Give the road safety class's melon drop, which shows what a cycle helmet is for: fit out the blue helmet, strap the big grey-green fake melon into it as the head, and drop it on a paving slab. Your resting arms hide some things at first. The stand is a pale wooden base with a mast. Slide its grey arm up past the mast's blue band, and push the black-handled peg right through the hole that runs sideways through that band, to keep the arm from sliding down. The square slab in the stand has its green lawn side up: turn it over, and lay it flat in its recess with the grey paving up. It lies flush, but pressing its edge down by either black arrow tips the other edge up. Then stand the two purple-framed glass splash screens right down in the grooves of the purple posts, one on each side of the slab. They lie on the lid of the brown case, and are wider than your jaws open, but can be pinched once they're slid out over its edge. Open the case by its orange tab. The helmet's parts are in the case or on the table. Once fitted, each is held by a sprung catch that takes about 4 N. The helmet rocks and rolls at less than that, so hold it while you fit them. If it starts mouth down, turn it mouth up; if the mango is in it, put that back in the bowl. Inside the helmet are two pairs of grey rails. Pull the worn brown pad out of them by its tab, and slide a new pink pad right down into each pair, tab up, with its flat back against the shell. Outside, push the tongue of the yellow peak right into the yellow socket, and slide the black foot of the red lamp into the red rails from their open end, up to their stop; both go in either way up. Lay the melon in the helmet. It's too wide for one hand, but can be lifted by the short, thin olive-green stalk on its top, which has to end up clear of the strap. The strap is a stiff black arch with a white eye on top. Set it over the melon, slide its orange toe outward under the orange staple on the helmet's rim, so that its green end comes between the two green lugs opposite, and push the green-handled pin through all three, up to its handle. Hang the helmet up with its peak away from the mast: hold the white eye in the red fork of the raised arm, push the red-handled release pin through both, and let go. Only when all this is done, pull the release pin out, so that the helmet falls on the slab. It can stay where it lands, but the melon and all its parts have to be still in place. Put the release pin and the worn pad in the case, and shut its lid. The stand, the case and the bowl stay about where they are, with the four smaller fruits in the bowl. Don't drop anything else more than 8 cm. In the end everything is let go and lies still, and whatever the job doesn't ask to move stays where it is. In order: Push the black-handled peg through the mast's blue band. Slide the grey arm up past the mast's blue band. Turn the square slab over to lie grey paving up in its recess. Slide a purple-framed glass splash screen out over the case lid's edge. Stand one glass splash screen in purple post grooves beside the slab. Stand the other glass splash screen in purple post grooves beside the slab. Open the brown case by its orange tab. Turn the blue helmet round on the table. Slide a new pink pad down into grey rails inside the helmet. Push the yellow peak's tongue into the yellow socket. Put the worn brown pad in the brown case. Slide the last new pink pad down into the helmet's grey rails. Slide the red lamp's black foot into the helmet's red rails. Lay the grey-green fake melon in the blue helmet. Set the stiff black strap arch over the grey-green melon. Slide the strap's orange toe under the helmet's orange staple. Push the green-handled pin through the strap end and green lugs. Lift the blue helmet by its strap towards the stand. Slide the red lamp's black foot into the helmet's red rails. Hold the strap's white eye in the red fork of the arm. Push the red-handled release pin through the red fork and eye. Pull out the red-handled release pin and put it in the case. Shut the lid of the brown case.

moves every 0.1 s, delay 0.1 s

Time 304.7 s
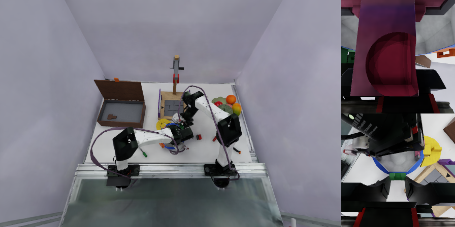C560 R520715350452579462439501579044 L492718350485582555424526440019

R499500500 L503513494492501498490
L502511495494501498490
L502511495494501498490
R500500500 L502508497495501498490
L501506498496501498490
R500501501 L500503499498501499490
L500500501
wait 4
L501505498496501498490
R500500500 L502509496494501498490
L503513494493501497490
R499500500 L504516493491502497490
L505520491489502497490
R499500499 L506524489487502496490
R498500499499499501490 L507527488486502496490
R498499499 L508531486484502495490
R498499499 L508531486484502495490
R498499499 L508531486484502495490
R499500499 L506524489487502496490
L505519492489502497490
R499500500500500500490 L504516494491501497490
L504516494491501497490
L503513496493501497490
R500500500 L502510497494501498490
L502508498495501498490
L501505500496501498490
R500500501 L500503501497501498490
R501501501 L500501502498501499490
L500501502
L500502502
L500502502
